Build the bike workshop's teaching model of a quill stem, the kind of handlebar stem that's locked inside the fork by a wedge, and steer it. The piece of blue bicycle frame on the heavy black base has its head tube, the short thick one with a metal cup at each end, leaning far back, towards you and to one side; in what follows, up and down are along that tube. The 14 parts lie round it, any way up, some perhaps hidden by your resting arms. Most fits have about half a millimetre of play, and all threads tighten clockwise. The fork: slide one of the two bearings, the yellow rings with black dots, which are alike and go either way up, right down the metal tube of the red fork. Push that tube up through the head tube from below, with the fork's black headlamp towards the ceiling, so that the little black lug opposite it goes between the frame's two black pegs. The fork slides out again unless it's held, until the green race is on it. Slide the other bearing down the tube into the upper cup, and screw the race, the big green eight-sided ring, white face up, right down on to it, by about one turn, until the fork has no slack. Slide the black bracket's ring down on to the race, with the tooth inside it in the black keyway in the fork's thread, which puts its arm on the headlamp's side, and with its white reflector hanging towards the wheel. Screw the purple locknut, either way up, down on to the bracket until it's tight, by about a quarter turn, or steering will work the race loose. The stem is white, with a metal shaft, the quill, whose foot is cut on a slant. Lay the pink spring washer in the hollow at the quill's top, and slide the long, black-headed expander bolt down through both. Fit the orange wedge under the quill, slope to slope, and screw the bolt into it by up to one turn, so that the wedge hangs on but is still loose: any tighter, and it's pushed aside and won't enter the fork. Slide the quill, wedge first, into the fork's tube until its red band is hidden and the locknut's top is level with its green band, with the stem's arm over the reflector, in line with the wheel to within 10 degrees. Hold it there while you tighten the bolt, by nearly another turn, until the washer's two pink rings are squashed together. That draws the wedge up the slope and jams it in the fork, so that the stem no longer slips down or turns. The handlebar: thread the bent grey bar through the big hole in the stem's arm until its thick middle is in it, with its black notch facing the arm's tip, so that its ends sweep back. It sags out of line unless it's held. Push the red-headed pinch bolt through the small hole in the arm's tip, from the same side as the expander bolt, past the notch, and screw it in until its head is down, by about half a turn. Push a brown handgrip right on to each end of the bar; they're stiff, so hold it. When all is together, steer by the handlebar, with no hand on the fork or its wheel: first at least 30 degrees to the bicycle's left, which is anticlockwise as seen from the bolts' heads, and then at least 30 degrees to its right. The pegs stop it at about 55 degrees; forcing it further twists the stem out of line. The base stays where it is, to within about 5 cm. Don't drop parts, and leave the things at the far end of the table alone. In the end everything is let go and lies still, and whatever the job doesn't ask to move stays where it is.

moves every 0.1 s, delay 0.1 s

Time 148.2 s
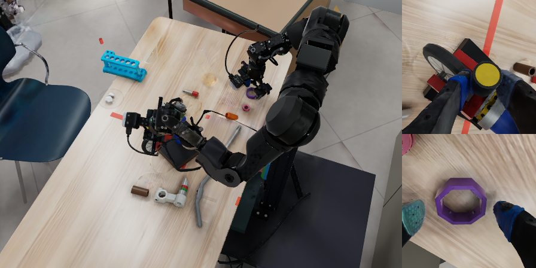C556 R548808503501600501450500587049e591724501 L460769435467583544513457590023e521738383

R500501499499500501460e498497503 L501499500
R499501499499500500460
R500501500500500500460
R500501499500501500460
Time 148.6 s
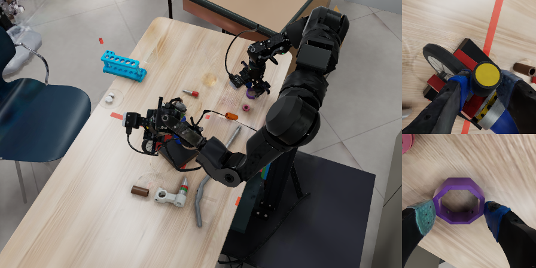C556 R548808503501600500450501586044e590723502 L460768435467583544513457590023e521738383

hold
L500500500
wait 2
R498484499500499501490
R497468498501497502490 L500501500
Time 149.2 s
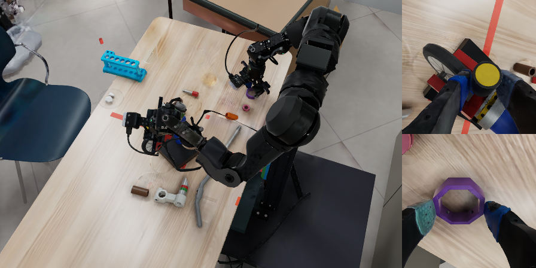C556 R548807502501600500450501587044e590723502 L460768435467583544512457590023e521738383

R490467495504487505490
R484475488507479508490 L499501500
R480479481507474510490
R481480480507473510490
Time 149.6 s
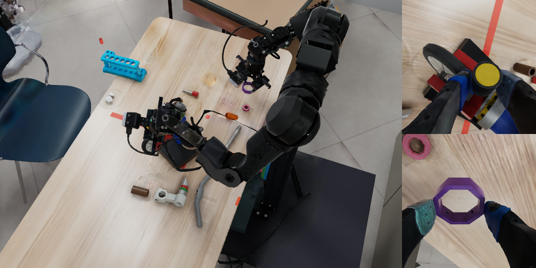C556 R541795499489599507431487571044e593717505 L460768435467583544513457590023e521738383

R480480482507473510490
R479479481507472510490
R478478482507473510490 L500500500
R479479481507473511490
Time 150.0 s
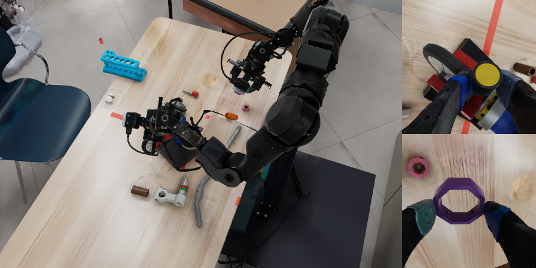C556 R532787491471595510412469537044e592716506 L460769435467584544513457590023e521738383

R479479482507473511490 L501499500
R480479482508473510490
R479479482508473510490 L501499501
R480480481507473510490
